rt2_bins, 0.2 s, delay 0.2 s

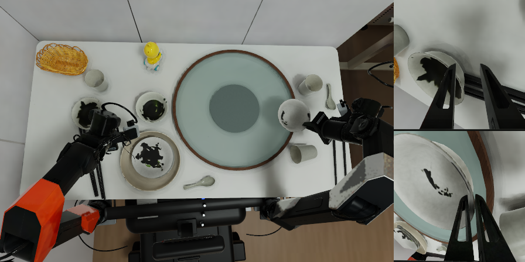R 301 -406 92, 32 37 -87, -58 -65 -49, 6. L 295 262 72, 47 9 -88, -87 -14 -48, 25. Camera 150 7 853, 17 -5 -98, -1 -100 5

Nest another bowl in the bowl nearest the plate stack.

0 131 152 130 130 127 128 255 125 149 128 128 128 128 181
